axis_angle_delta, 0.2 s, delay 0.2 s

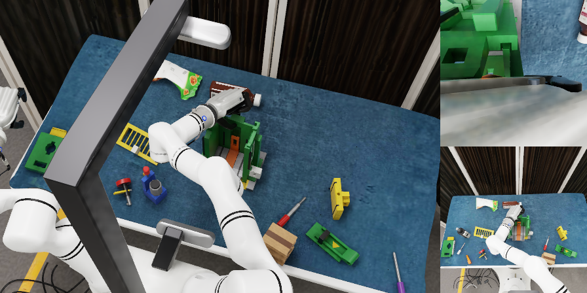R 517 -21 177, 2 -29 -96, 100 -4 3, 21, tips -14 80 138, -25 119 137, -27 81 80, -45 84 77, -63 89 72. L 316 493 271, 45 -10 -89, 88 20 43, 48, tips 12 71 142, 25 134 141, 30 85 81, 49 88 78, 67 93 74. Camera -295 -242 1502, 47 16 -87, 31 -95 0

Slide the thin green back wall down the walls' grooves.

right position: 0.3 0.0 -0.2; rotation: 0.92 0.40 0.05 1.0; gripper: 0.0; thumb: 0.0 0.0 0.0; index: 0.0 -0.1 0.0
left position: 0.0 0.0 0.0; gripper: 5.2; thumb: 0.0 0.1 0.0; index: 0.0 0.0 0.0; ring: 0.0 0.0 0.0
